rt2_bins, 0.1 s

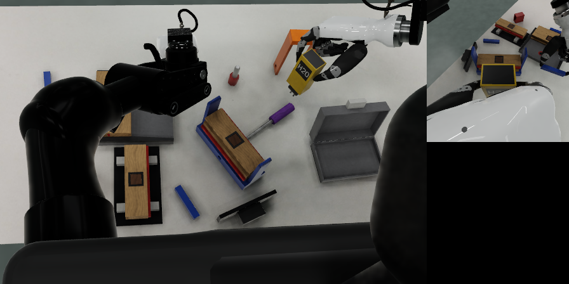R 434 -120 221, -44 62 -65, 81 58 0, 39, tips -36 115 223, -30 170 204, -40 120 159, -60 125 150, -80 130 142. L 522 71 72, 5 -50 -87, 98 20 -7, 73, tips 35 98 227, 27 187 204, 41 123 159, 61 128 151, 82 134 144. Camera 5 181 879, 39 -16 -91, -6 -99 14

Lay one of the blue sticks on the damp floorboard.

0 128 128 128 128 128 128 255 128 128 128 128 128 128 128 128 128 128 128 128 128 128 128 127 129 131 128 128 128 179 128 128 128 128 128 128 128 128 128 128 128 128 128 128 128
